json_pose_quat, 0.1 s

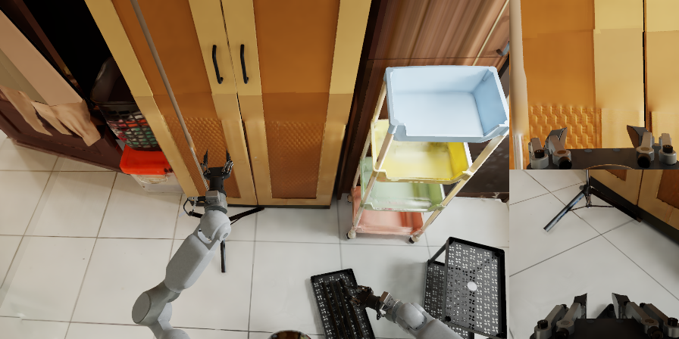R 400 -210 337, 45 65 -62, 82 -57 0, 28. L 757 278 803, 99 11 4, 11 -99 0, 69. Camera -6 -2 1839, 55 11 -83, 7 -99 -9
{"right": {"position": [0.400, -0.210, 0.337], "rotation": [0.202, -0.796, -0.417, -0.388], "gripper": 0.028}, "left": {"position": [0.757, 0.278, 0.803], "rotation": [0.040, -0.693, -0.036, -0.719], "gripper": 0.069}}

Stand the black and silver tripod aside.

{"right": {"rotation": [0.202, -0.797, -0.416, -0.388], "gripper": 0.029}, "left": {"position": [0.728, 0.339, 0.818], "rotation": [0.009, -0.700, -0.006, -0.714], "gripper": 0.070}}
